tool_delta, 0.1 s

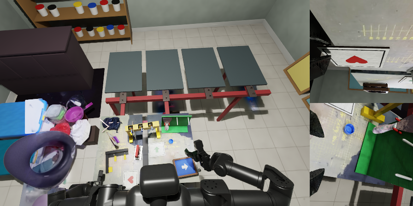R 250 1189 255, -19 82 54, 94 1 33, 63. L -265 1347 -16, 89 45 4, 45 -89 3, 21. Camera 1351, -2 88 48, 100 2 0

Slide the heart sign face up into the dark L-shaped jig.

R500500500500500500499 L500500500500500500479
